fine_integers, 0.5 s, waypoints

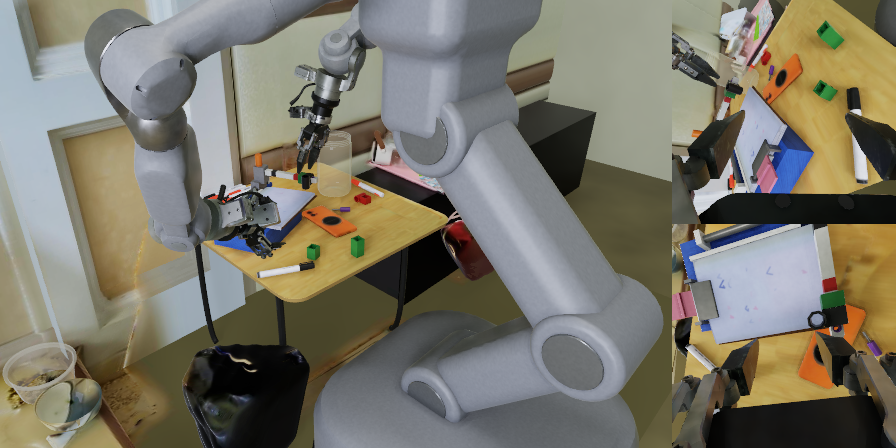R 403 -21 175, 18 22 -96, 33 -93 -15, 55. L 268 175 140, 21 -88 -43, -57 24 -78, 88. Camera -568 827 713, 62 -62 -48, -70 -71 0
40258,-2135,17519,-28912,-4678,-3268,5529,26809,17503,14038,9351,-23498,15871,8811

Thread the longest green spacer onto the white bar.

31817,3059,14732,-27507,-2359,-2204,4936,26814,17517,14030,9359,-23494,15867,8820
